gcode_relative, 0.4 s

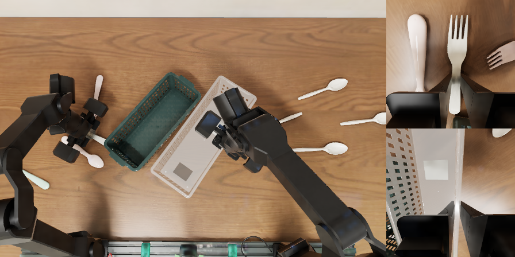R 289 -85 91, 12 16 -98, -54 -82 -20, 5. L 324 311 12, -1 -1 -100, 90 -43 -1, 11. Camera 150 -6 753, 27 1 -96, 2 -100 0

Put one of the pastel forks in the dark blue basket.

T1 G91 G1 X-38.9 Y31.7 Z-1.5 A0.1 B-0.1 C-2.6 S0.0
T2 G91 G1 X8.4 Y13.2 Z50.5 A0.1 B-0.3 C-0.3 S0.0
